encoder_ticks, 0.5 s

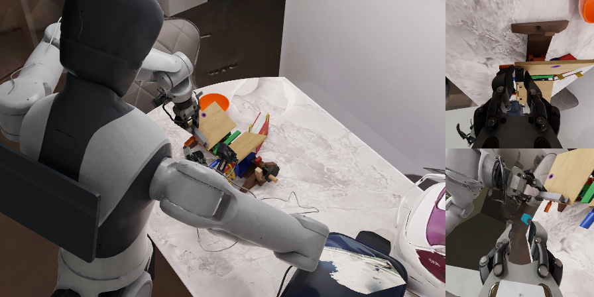R joints -43 -35 -8 -114 6 -15 -36, 330 -10 188, 62 78 5, 43 -28 -86, 33. L joints -5 -64 13 -87 -150 37 54, 458 64 148, 13 -14 -98, 95 -25 17, 17. Camera -613 -669 1398, 60 35 -72, 50 -87 0
1555,1652,1957,754,2115,1882,1637,33,1995,1323,2193,1058,339,2474,2665,17

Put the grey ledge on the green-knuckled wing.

1555,1652,1957,754,2115,1882,1637,34,1992,1302,2207,1070,335,2463,2660,0
